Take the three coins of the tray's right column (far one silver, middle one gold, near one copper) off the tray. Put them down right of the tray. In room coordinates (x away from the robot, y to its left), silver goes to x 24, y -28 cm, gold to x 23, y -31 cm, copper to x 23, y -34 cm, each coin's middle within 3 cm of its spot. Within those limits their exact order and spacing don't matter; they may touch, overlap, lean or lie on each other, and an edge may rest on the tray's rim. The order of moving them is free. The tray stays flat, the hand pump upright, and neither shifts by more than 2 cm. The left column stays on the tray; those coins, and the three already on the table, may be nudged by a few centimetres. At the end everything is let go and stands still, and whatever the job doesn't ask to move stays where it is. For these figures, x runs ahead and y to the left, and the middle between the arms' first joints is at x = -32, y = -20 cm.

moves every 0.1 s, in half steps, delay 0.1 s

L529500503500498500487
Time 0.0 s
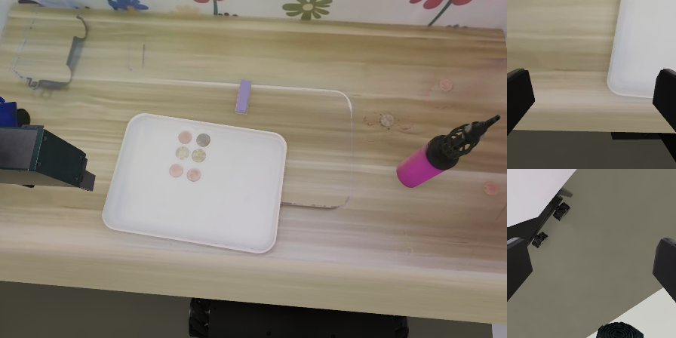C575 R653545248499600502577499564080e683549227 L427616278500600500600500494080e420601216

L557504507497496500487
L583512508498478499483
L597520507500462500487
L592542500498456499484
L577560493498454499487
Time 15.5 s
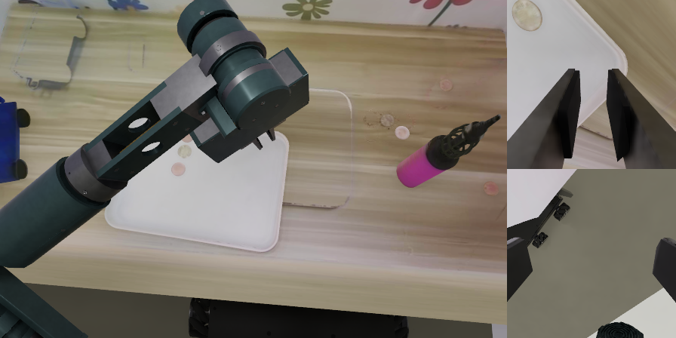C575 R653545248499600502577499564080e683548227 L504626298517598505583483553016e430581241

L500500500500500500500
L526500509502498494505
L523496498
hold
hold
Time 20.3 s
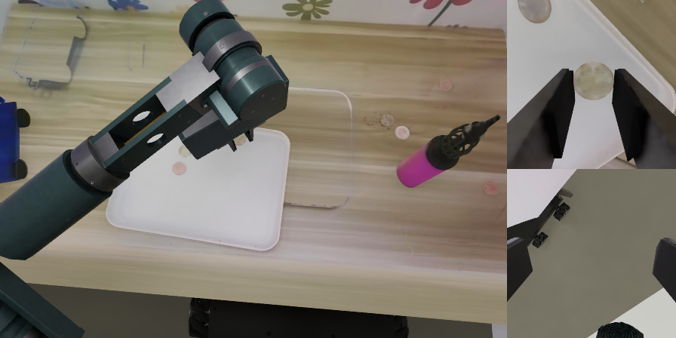C575 R653545248499600502577499564080e683548227 L493631299504600502586496551024e430580242

L610468510505500478500
L623472510507502474500
L628484510508500472500
L630496509508500472500
L627514506507500474500
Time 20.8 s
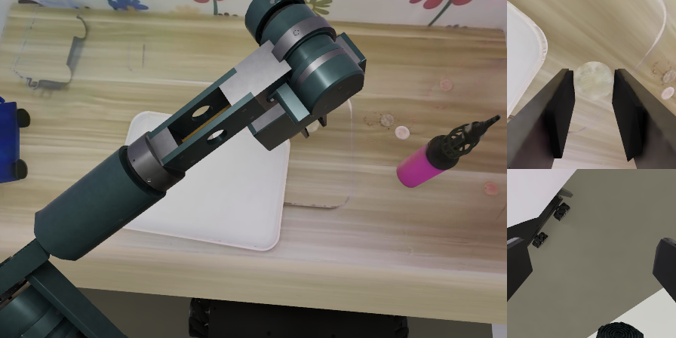C575 R653545248499600502577499564080e683548227 L524625302527596508582473550024e443578242

L624528506507500474500e542492497
L604540505504500480500e537486500
L584550506503500487500
L563548504
L545546499500502500505
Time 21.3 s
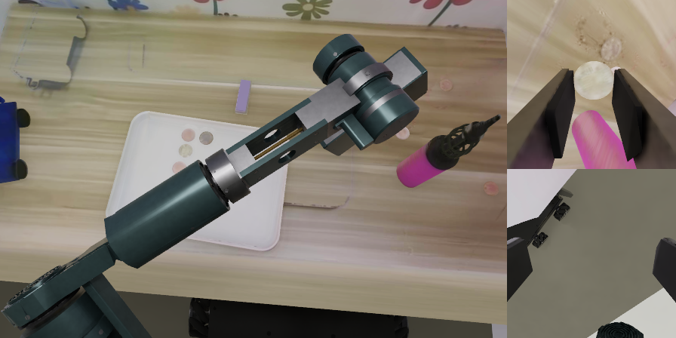C575 R653545248499600502577499564080e683548227 L552634305544589513575456549024e454577240

L524538500e522480505
L511526499500500500505e505486507
L500512503
L497506500499500502505
L500500500500500500505
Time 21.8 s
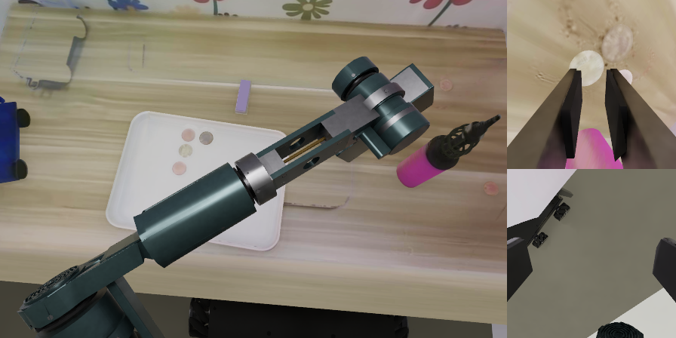C575 R653545248499600502577499564080e683548227 L556641305544589512576456548013e459574240

L500500500500500500505
hold
hold
L500500500500500500514
hold
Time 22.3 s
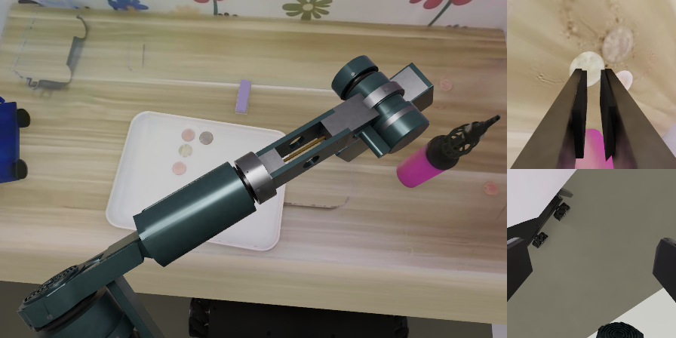C575 R653545248499600502577499564080e683548227 L556641305544589512576456548012e459574241

L500500500500500500491
L500500500500500500489
hold
hold
hold
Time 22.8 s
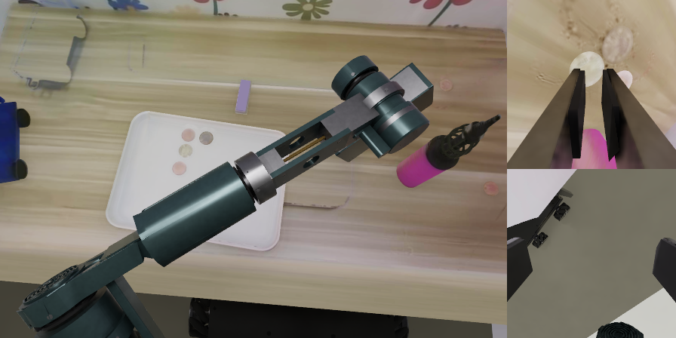C575 R653545248499600502577499564080e683548227 L556641305544589512576456548010e458574241

hold
L480482499
L460464497
L435452499499500507507
L418448498497500513507
L402450498497500516507
L389458497496500517505
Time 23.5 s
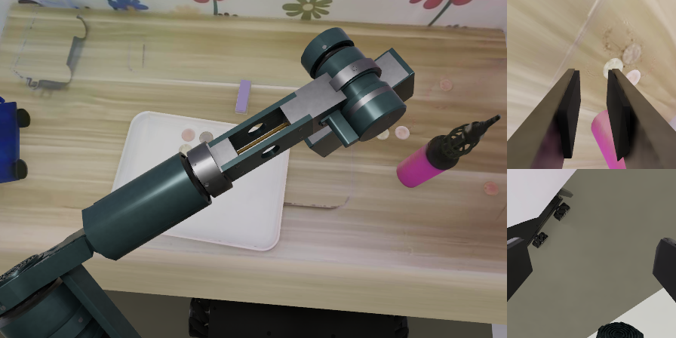C575 R653545248499600502577499564080e683548227 L541631303538592510579462549018e447576243

L382474496496500520507
L379486494495500522505
L377498492493500523506
L377502492495500522505e454514492
L378506495495500522500e456520486
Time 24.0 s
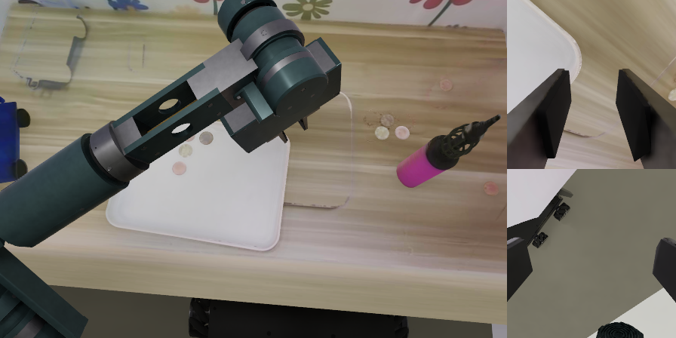C575 R653545248499600502577499564080e683548227 L509626301518598505585482550030e431575246

L380512495495498522500
L385522505496498517500
L392528510495500515500
L420544508497500510500
L451556505500500506500e483524480
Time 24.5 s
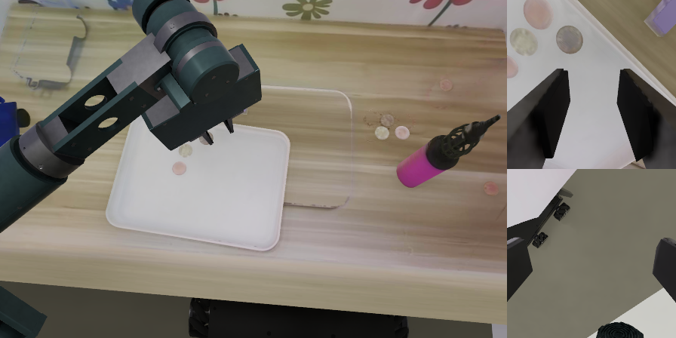C575 R653545248499600502577499564080e683548227 L480631302502600501586498551031e419577243

L476550500e497524482
L494538498
L498518499
L498504499
hold
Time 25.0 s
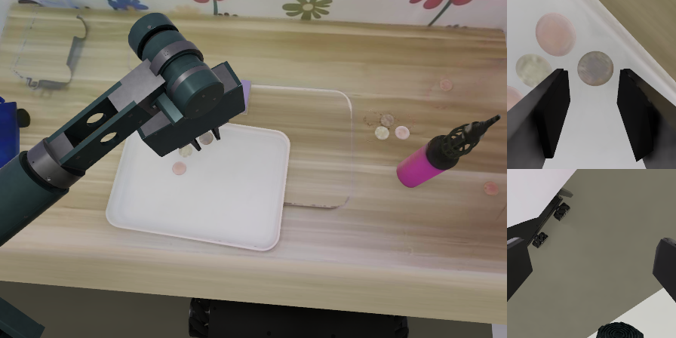C575 R653545248499600502577499564080e683548227 L475640302500600501586499551031e417581240

hold
L502508501499504502500
L502514501497510500500
L502516501498506499500
L500514500
L500512500
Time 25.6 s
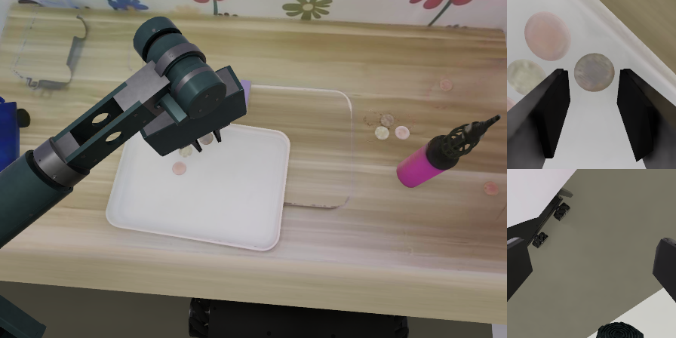C575 R653545248499600502577499564080e683548227 L475643302501600500588500547031e417581240

L500508500
L500504500
L498504499
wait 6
L500502500500502500488
L500502500500502500488
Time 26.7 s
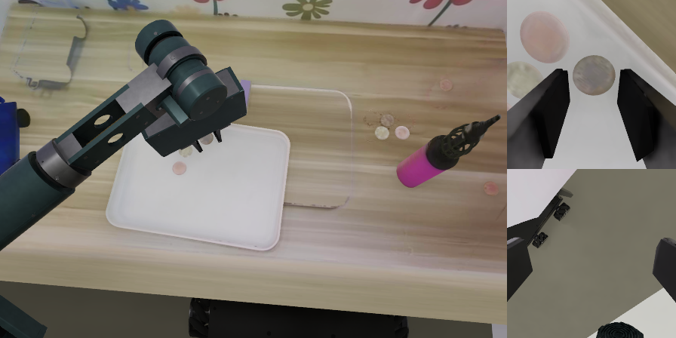C575 R653545248499600502577499564080e683548227 L475644302500600500588500548028e417581240

L500498500
L501494498
L501480498
L500466500500500500506
L506458502
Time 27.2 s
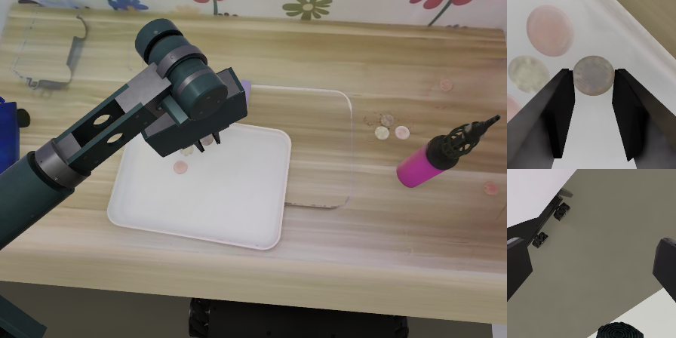C575 R653545248499600502577499564080e683548227 L476642302500600500589500547024e417581241

L510454503
L506472502e513498503
L504492501e510504498
hold
hold
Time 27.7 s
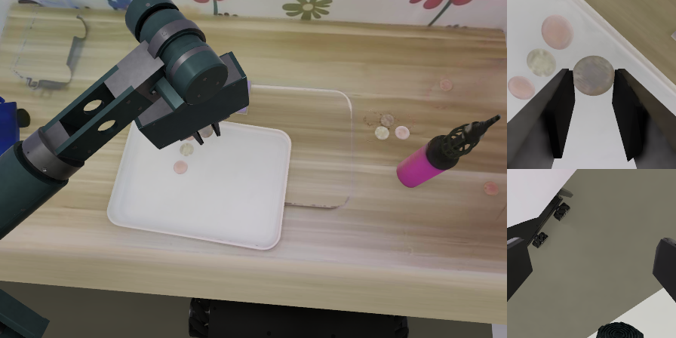C575 R653545248499600502577499564080e683548227 L477635302500600500588500547024e419579242

hold
L520488501501498498500
L541478501
L565470501504498493500
L578466504505498491500
L594470504506498490500
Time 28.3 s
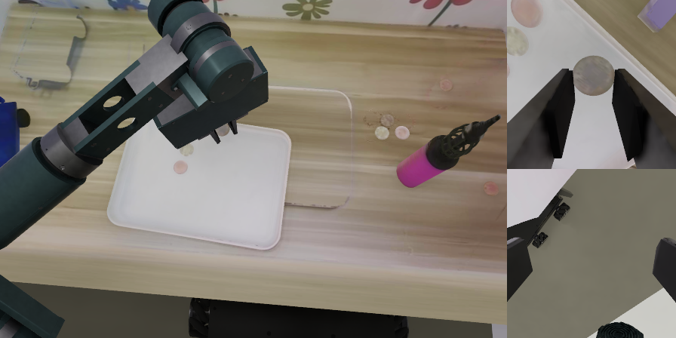C575 R653545248499600502577499564080e683548227 L486631302503600501587496548024e425578243

L608472503509498487500
L616480502509498487500
L619488502507496485500
L619500502509496484500
L618508501509498484500
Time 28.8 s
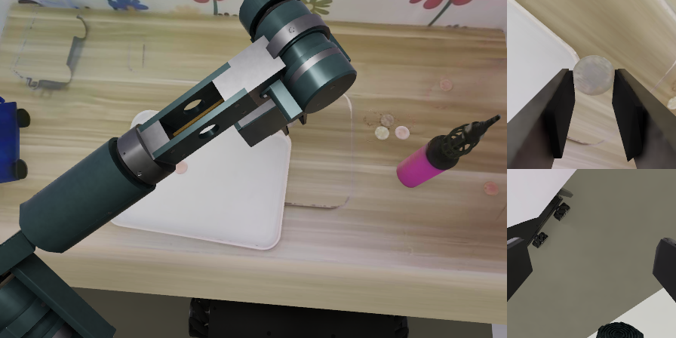C575 R653545248499600502577499564080e683548227 L516625304516598510584481550024e440576244

L611524500508498488500
L603536499506496490500
L586544498504498493500
L571548497502500494500
L548544499
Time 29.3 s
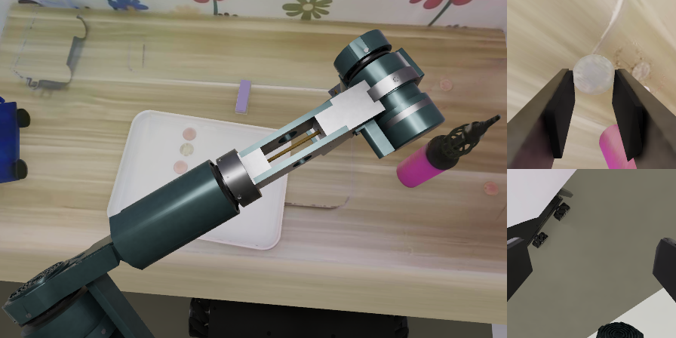C575 R653545248499600502577499564080e683548227 L542633305526595516581469551024e455575241

L533542499e530484499
L517534499e514488502
L506522500
L500512500
L500506500
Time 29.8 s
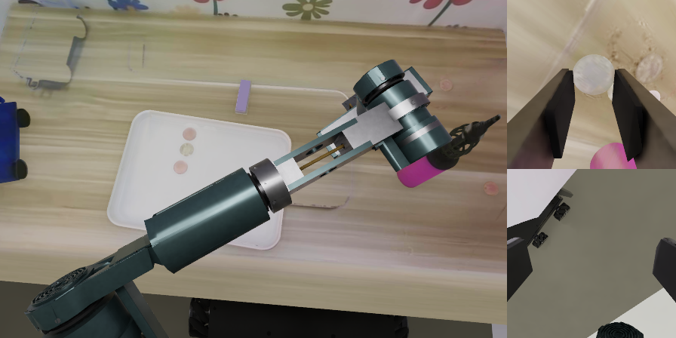C575 R653545248499600502577499564080e683548227 L548642305527595517580469550024e461573240

hold
hold
hold
hold
L500500500500500500514
L500500500500500500510
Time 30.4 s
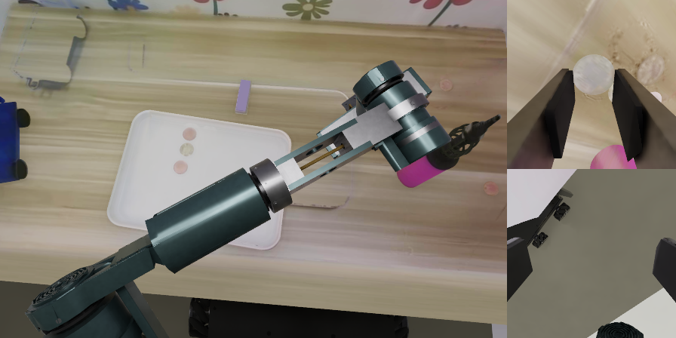C575 R653545248499600502577499564080e683548227 L548643305527595517580469551028e461573240

hold
hold
hold
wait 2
L500492500
L500484500
